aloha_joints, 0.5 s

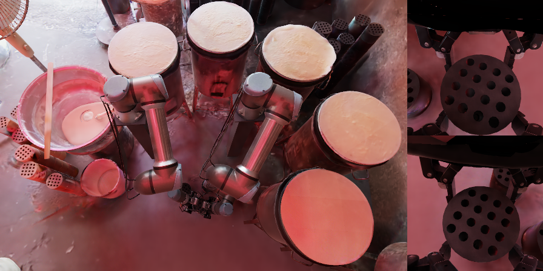R joints -121 25 67 -188 -114 -104, -438 -67 131, 13 40 -91, 95 -30 0, 81. L joints -81 27 73 -203 -68 120, -417 0 132, -14 -40 -91, -95 31 1, 84. Camera -571 -51 1834, 37 -1 -93, -3 -100 0
[-1.415, 0.472, 1.278, -3.536, -1.193, 2.092, 0.95, -2.112, 0.430, 1.173, -3.278, -1.992, -1.822, 0.92]

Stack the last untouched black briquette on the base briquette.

[-1.416, 0.485, 1.262, -3.527, -1.182, 2.077, 0.68, -2.116, 0.443, 1.162, -3.284, -1.990, -1.833, 0.69]
